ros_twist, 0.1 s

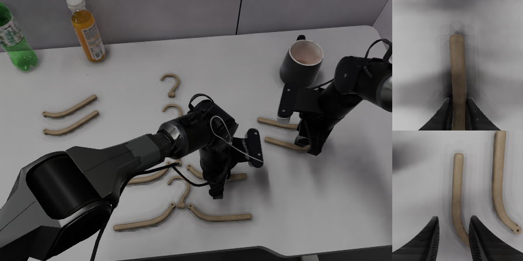R 336 -267 71, 5 16 -99, 94 -35 -1, 26. L 277 -83 14, -3 -8 -100, -100 4 3, 11. Camera 6 -18 714, 49 -4 -87, -7 -100 0

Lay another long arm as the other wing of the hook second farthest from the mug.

right_twist: {linear: {x: 0.000, y: 0.000, z: 0.000}, angular: {x: 0.00, y: 0.00, z: 0.00}}
right_gripper: {position: 0.026}
left_twist: {linear: {x: -0.005, y: -0.001, z: -0.004}, angular: {x: 0.00, y: 0.00, z: 0.00}}
left_gripper: {position: 0.000}
